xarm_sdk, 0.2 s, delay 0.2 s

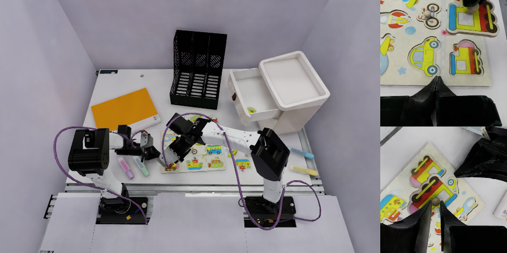R 192 93 100, -21 54 -81, 62 72 32, 12. L 225 163 24, 6 -96 -29, -99 -9 10, 0. Camera -169 9 957, 51 2 -86, 0 -100 -2
right.set_servo_cartesian([192.4, 92.9, 100.0, 158.5, -29.1, 150.1])
right.set_gripper_position(121)
left.set_servo_cartesian([225.4, 163.0, 24.0, 160.1, -72.3, -65.6])
left.set_gripper_position(0)

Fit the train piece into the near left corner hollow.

right.set_servo_cartesian([183.3, 113.0, 63.6, 159.6, -30.1, 151.3])
right.set_gripper_position(0)
left.set_servo_cartesian([220.7, 166.9, 14.5, 159.9, -68.8, -65.4])
